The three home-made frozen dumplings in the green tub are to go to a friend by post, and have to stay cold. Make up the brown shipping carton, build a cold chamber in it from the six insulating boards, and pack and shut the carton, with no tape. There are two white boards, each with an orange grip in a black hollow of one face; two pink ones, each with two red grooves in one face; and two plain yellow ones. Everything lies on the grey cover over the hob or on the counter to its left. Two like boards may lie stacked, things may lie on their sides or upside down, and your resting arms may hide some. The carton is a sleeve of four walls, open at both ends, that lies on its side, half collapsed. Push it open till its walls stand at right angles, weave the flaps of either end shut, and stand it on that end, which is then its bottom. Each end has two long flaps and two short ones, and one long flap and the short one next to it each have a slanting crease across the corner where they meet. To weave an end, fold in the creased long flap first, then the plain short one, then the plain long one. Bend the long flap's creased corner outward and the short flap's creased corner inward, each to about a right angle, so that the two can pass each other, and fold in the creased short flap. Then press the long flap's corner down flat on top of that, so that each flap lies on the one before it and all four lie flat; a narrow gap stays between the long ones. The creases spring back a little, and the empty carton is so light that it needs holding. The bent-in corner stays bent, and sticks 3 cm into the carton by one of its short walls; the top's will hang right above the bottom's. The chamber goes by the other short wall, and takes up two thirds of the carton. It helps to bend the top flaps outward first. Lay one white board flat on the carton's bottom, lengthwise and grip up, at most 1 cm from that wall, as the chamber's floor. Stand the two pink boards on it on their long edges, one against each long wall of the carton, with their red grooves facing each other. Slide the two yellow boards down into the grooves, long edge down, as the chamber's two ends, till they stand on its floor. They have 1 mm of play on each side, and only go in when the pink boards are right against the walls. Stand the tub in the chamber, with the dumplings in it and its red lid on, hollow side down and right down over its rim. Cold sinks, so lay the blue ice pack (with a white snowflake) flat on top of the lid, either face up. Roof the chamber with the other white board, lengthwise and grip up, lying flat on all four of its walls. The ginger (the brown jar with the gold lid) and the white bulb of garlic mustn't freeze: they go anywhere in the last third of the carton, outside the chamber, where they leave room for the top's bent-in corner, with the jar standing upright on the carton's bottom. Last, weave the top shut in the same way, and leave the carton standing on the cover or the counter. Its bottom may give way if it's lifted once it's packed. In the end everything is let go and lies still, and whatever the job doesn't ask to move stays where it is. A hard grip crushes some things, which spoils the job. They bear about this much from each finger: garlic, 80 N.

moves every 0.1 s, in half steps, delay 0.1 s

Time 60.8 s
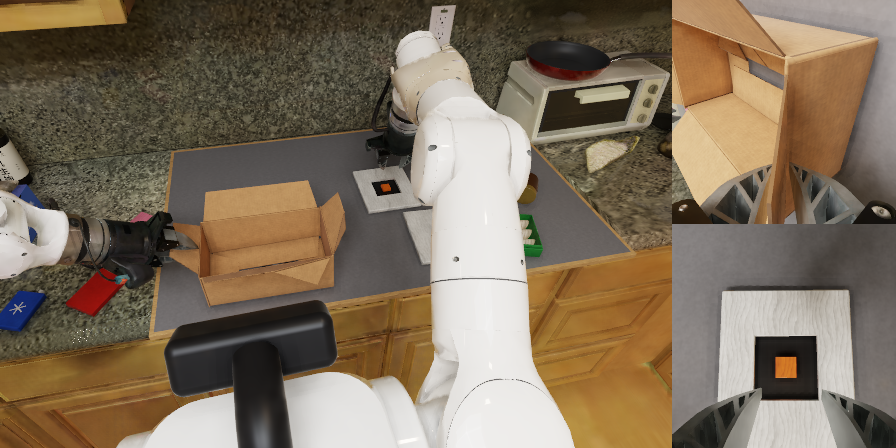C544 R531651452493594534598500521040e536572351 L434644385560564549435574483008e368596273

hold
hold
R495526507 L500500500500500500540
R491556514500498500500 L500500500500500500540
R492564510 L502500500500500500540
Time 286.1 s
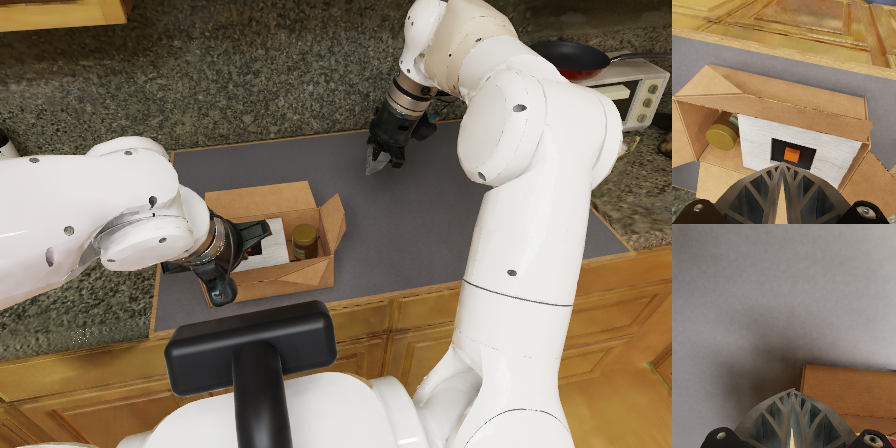C544 R513628420469595509517515403000e545554336 L461624361505585553407523471000e405544265

L513496493503508504500
L513496493505510503500
L515498493505510503500
L509498494503506504500
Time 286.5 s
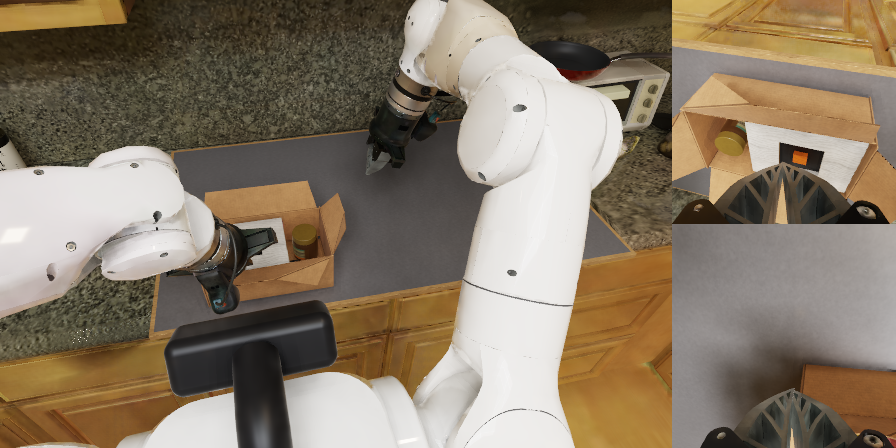C544 R513628420469595509517515403000e545554336 L463624359506584554405522477000e405544264

L504496499
hold
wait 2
L500526500
L500554498
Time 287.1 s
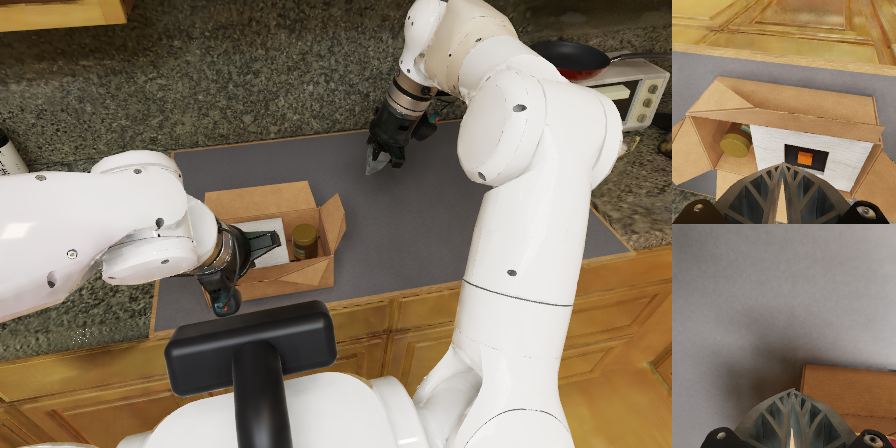C544 R513628420469595509517515403000e545554336 L464624359506583555404521479000e405543264

L496574493
L494576493e494504540
L494576493e493504546
L500576490
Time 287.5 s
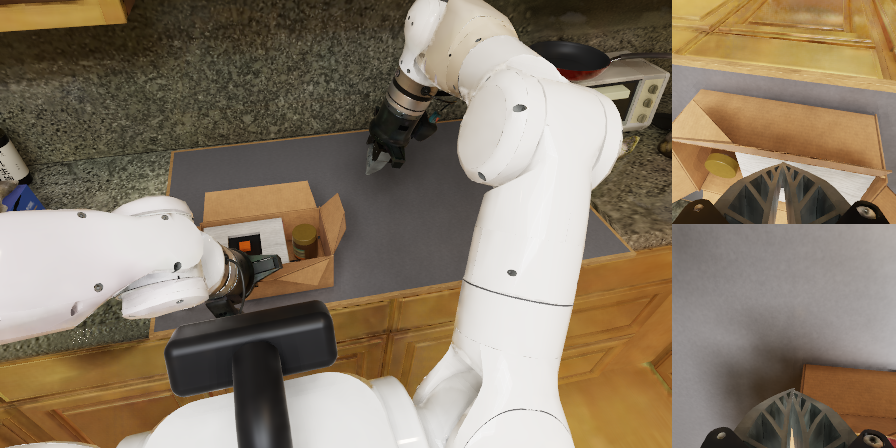C544 R513628420469595509517515403000e545554336 L464637359506583556404521479000e405543269

L496530509
L489488527
L489460545
L489462545e484510513
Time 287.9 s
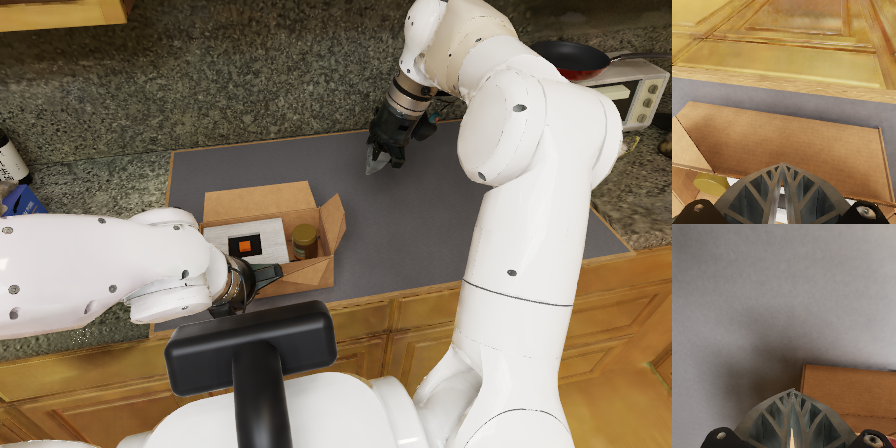C544 R513628420469595509517515403000e545554336 L463641362506583555404520480000e405543274

L488468550e484510524
L491474553
L489486555497500496500
L487498556493500495500
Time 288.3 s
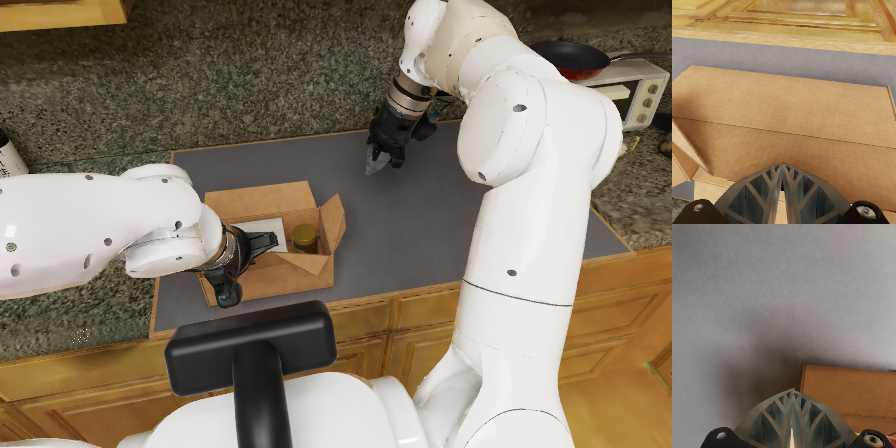C544 R513628420469595509517515403000e545554336 L461635371507583555404520480000e404545278

L487516554488500492500
L486528552488500492500
L488540541488500492500
L490548533487502495500e485530556
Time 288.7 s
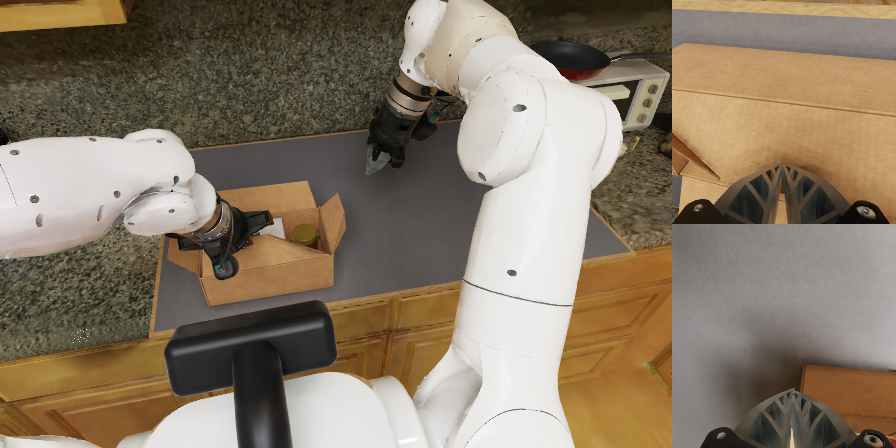C544 R513628420469595509517515403000e545554336 L459638381511587549405523480000e403547287

L493548518491502496500e485528544
L497546507
L500528500
L499516496
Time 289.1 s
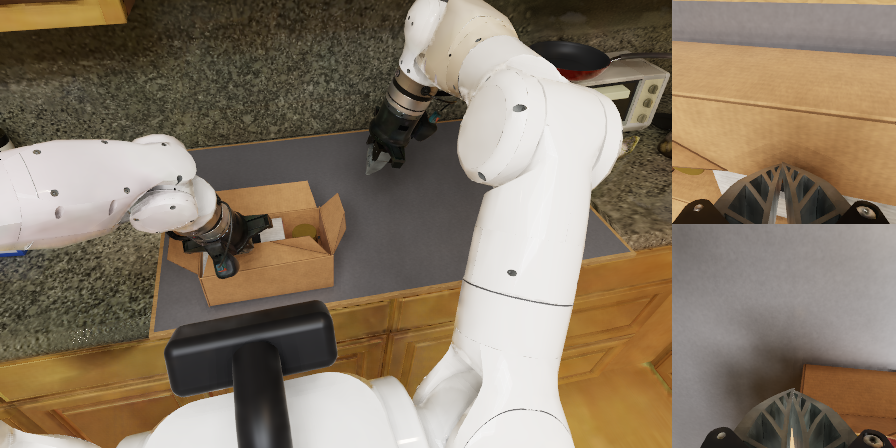C544 R513628420469595509517515403000e545554336 L458646385514588545405525481000e401551294

L497460496
L497416496
L468402505503498493500e461510459
L435420503502500489500e433534455
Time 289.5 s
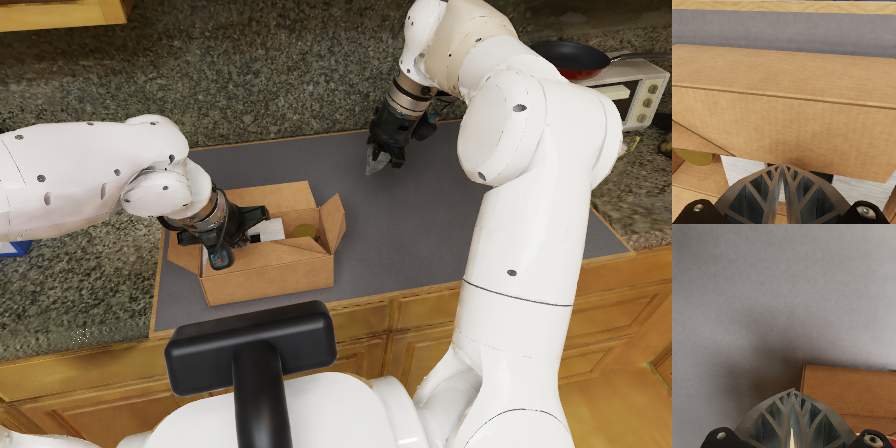C544 R513628420469595509517515403000e545554336 L457637383514589543405524481000e400551291

L420458498500498488500
L424478499501498487500
L423490496500498488500
L453492500500498492500
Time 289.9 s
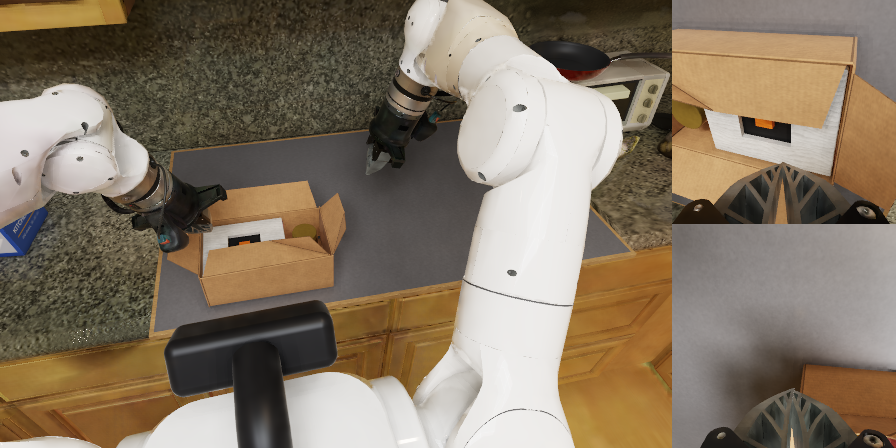C544 R513628420469595509517515403000e545554336 L443629382521588542407531481000e389557283

L453492500501498494500
L440492494500500492500
L422488498500498488500e452560473
L451492500500498492500e467544487
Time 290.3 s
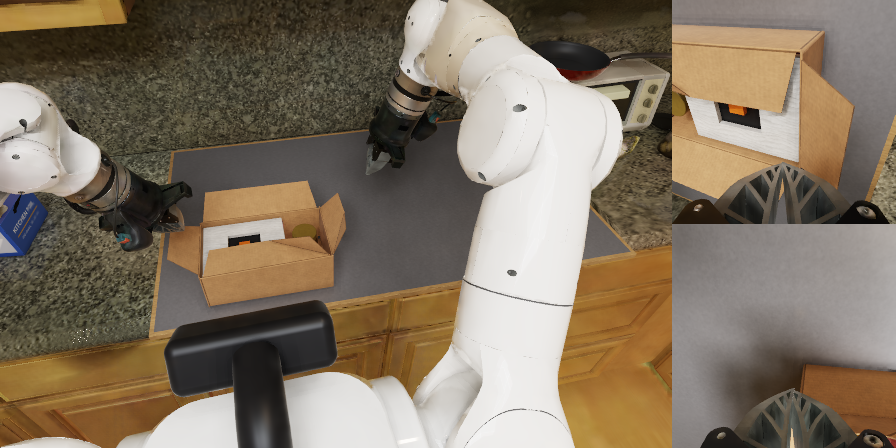C544 R513628420469595509517515403000e545554336 L431627381525587542408535482000e382564277

L459514500500498492500
L454534495500500492500
L454536495498498492500
L479548498
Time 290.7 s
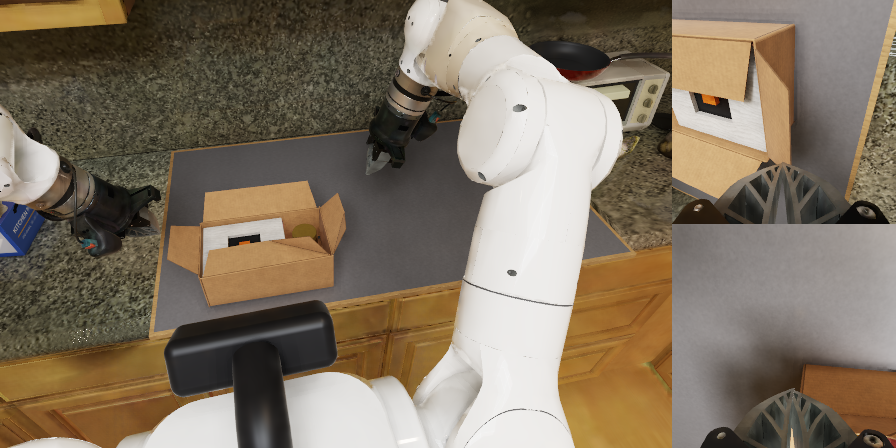C544 R513628420469595509517515403000e545554336 L422630381529586542410539482000e376573275

L496564501
L501566496
L514530497e494518509
L527500504e501500514
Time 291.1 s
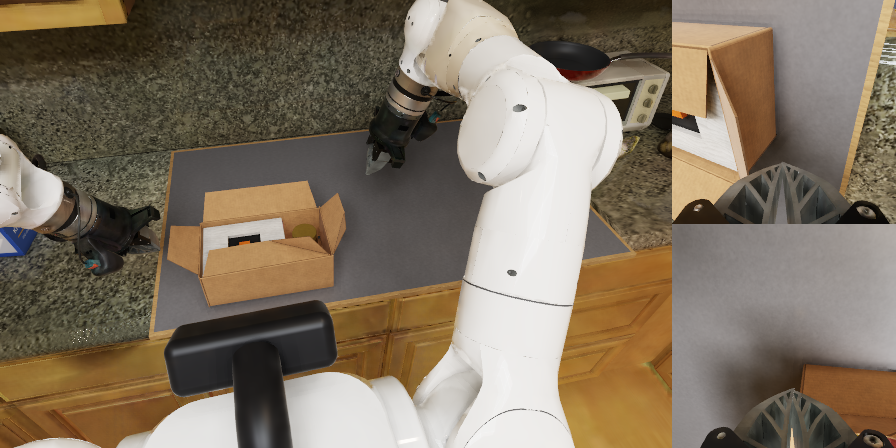C544 R513628420469595509517515403000e545554336 L420640381530586542410540481000e373578275

L536484507
L534486505
L539480508
L547474511
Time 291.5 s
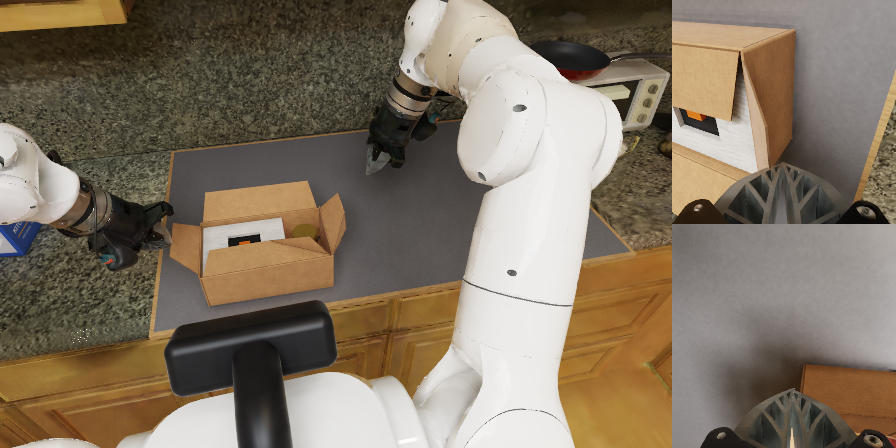C544 R513628420469595509517515403000e545554336 L427638382530586542411541481000e375576278

L554480513
L556490515
L556510513e513492534
L555526509e510502537
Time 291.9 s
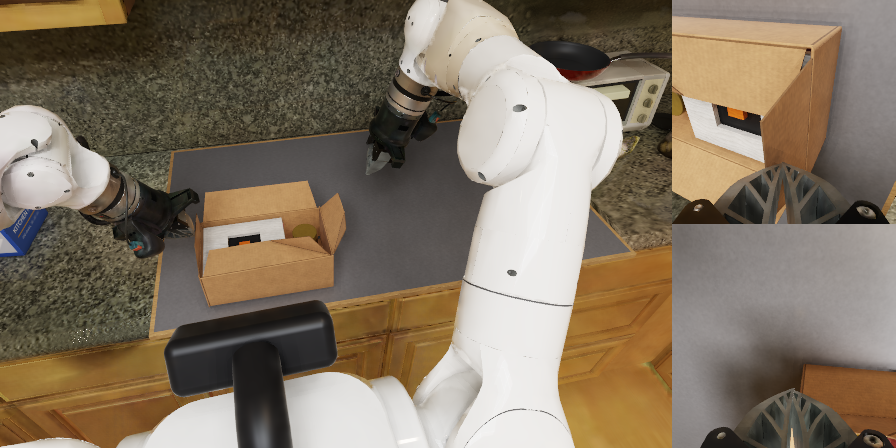C544 R513628420469595509517515403000e545554336 L437635385530585543411541481000e379570283

L546544505
L537552502
L520554498
L509550494
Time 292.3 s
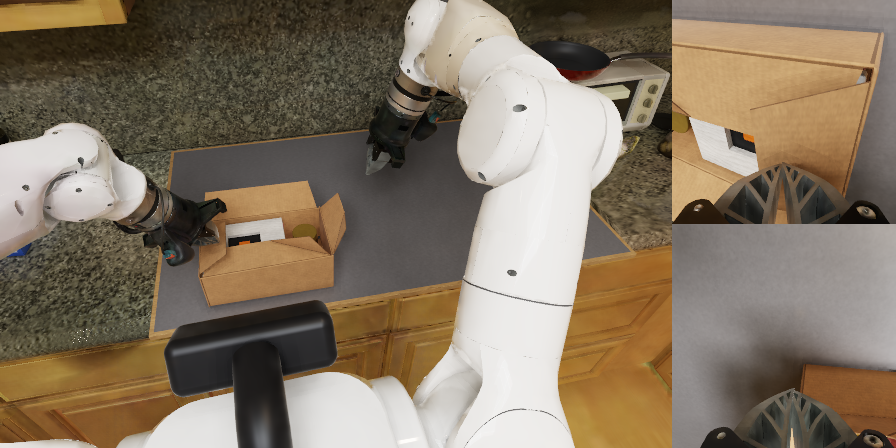C544 R513628420469595509517515403000e545554336 L445642387530585543411541481000e380571288

L501532494
L499518494
L499484496
L499458496
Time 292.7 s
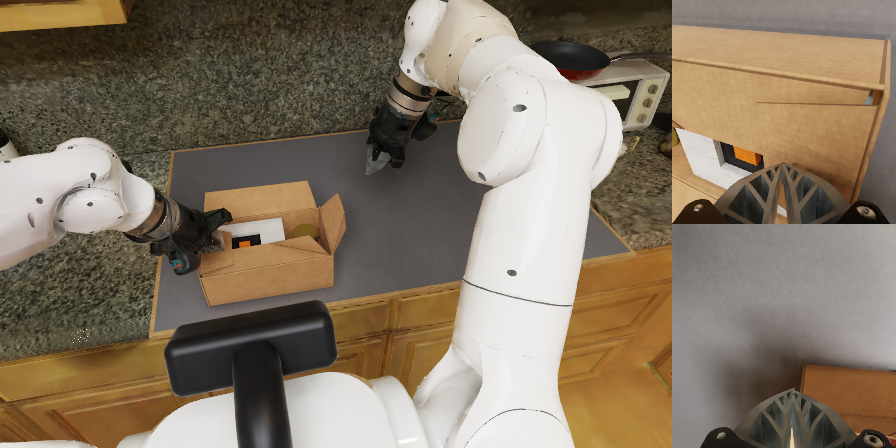C544 R513628420469595509517515403000e545554336 L446646386530585542411541482000e380571290

L498438500e501496494
L499432506e501496494
L501458506
L497486505
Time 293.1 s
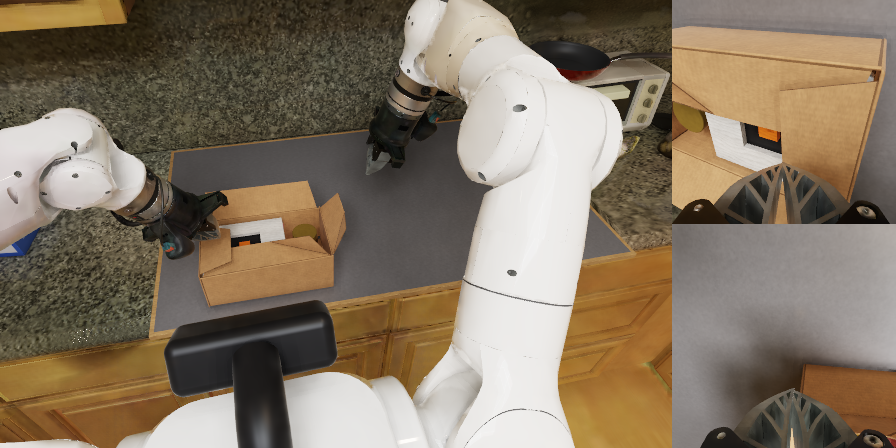C544 R513628420469595509517515403000e545554336 L446636386530586542411541481000e380570289

hold
hold
R484498510510510508500 L479478496498500500540
R467496517518520517500 L457458491498498502540
R466492511518520517500 L435462493500496502540
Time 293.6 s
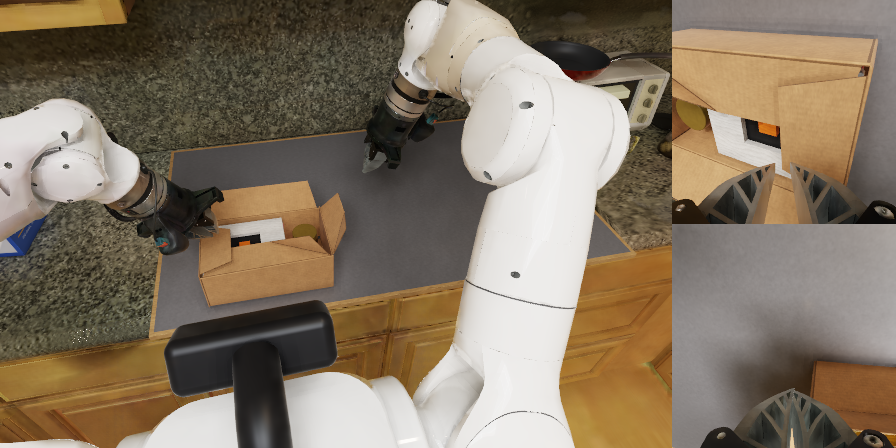C544 R511628423466593516512521403000e546553334 L444633385530586541410540481020e380570287

R470492512517520515500 L429484490498498502540
R475496509515516511500 L437498491496496501540
R475498507513514512500 L439496490496496501526e480528484
R472496512513518514500 L432496488496498503510e480532482
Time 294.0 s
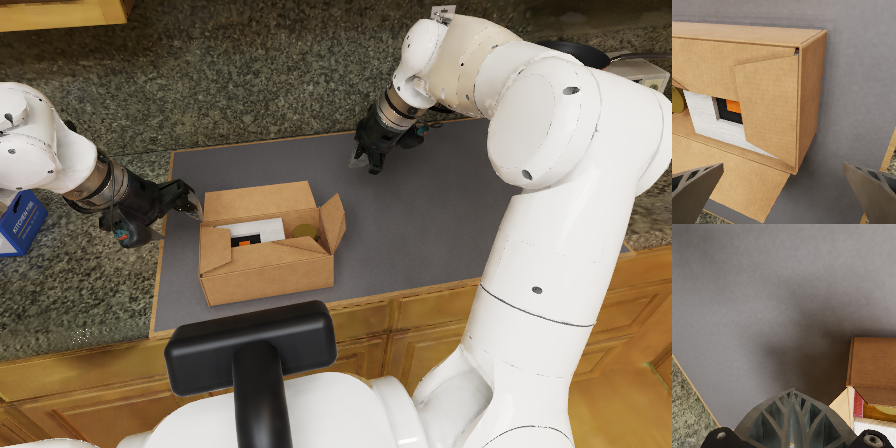C544 R504627426460586532496533406000e549548327 L431629382527588540409537480078e377572282

R475496507511516512500 L443496491
R471496506509516512500 L443498489498498500500
R467496509509520514500 L434498487496498503500
R471498506507518513500 L439496490
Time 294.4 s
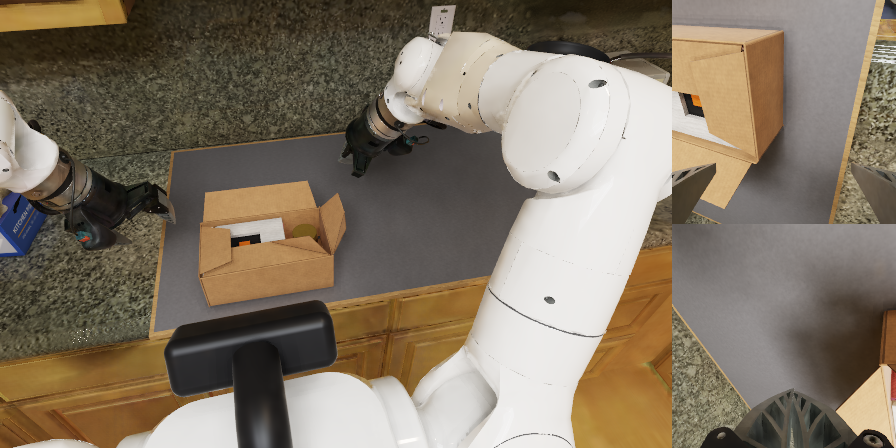C544 R499626429457579544480539410000e550546323 L419629380525589538408534479084e374577279

R468498503503520516500 L469498496
R460498506502526520500 L490500500
R456500503496528521500
R459502500492528520500 Le495512505
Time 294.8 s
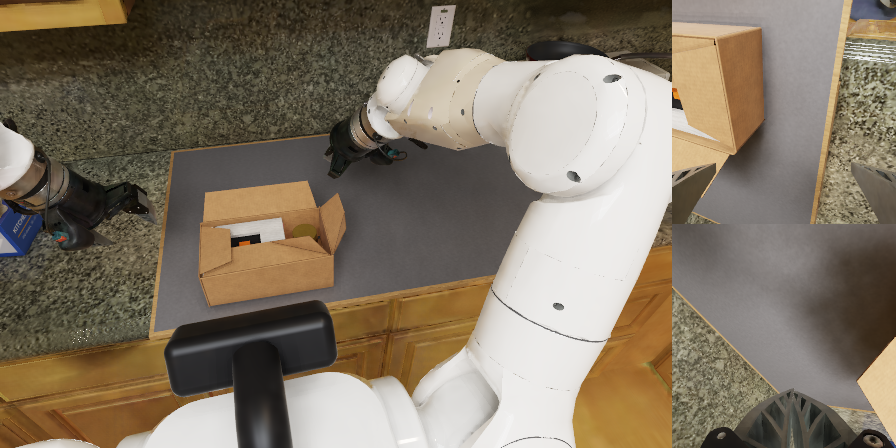C544 R491626431455572553460537416000e550545322 L413628379524589538408534478084e373578277

R459502500488526521500 Le495512505
R460508496486524521500
R461506498486526519500
R462506496483526518500
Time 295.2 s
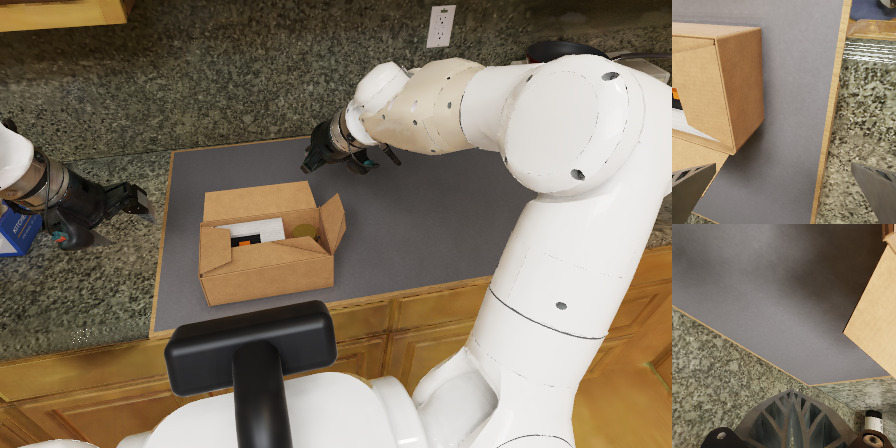C544 R483625431455569557439522424000e549545323 L413628379524589537409534478084e373579277

R460506494483526516500
R464504495481526514500
R463504491478524511500
R466502493477526507500
